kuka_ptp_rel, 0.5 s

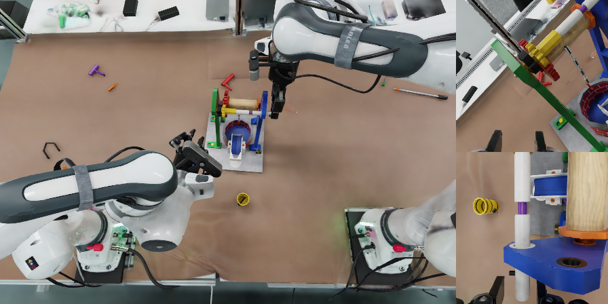R joints 54 11 -13 -100 19 94 -48, 346 -106 289, -42 4 -91, 90 -8 -42, 31. L joints -53 -24 -23 -157 74 131 -82, 265 142 280, 88 -11 -46, -41 -68 -61, 31. Camera -10 28 930, 33 2 -94, 0 -100 -3

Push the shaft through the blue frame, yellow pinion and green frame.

R: PTP_REL {A1 3.39, A2 -5.47, A3 0.68, A4 -6.78, A5 -7.62, A6 8.67, A7 5.55}
R: GRIP(31.6)
L: GRIP(30.0)
